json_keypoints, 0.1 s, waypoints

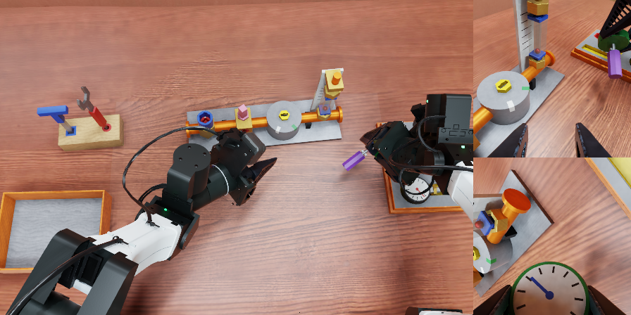R 338 -209 106, 43 36 -83, -54 -63 -56, 47. L 323 -1 127, 51 -79 -34, -82 -57 7, 32. Camera 37 41 896, 35 1 -94, -3 -100 -2
{"right": {"points": [286.8, -252.2, 205.2, 356.5, -187.7, 124.6, 320.3, -229.9, 87.2]}, "left": {"points": [261.5, 92.9, 168.2, 302.0, -15.9, 128.5, 344.4, 13.3, 125.1]}}

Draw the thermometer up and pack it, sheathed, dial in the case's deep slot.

{"right": {"points": [302.3, -282.9, 219.4, 355.2, -233.1, 123.3, 341.4, -243.7, 112.4]}, "left": {"points": [260.0, 91.6, 167.6, 301.1, -17.3, 128.4, 344.3, 13.0, 125.0]}}
